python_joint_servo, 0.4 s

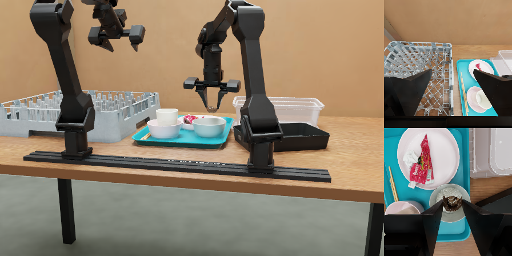R joints 28 110 88 -59 4 31, 358 -68 106, 18 2 -98, -6 -100 -4, 34. L joints 0 69 72 -44 1 -1, 347 241 294, 76 -2 -65, -1 -100 2, 86. Camera -877 -260 319, 95 20 -23, 21 -98 0
right.servo_j([0.486, 1.918, 1.540, -1.021, 0.062, 0.548])
right.gripper.move(0.034)
left.servo_j([-0.001, 1.199, 1.264, -0.774, 0.020, -0.013])
left.gripper.move(0.086)

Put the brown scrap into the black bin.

right.servo_j([0.437, 1.845, 1.548, -1.099, 0.050, 0.498])
right.gripper.move(0.028)
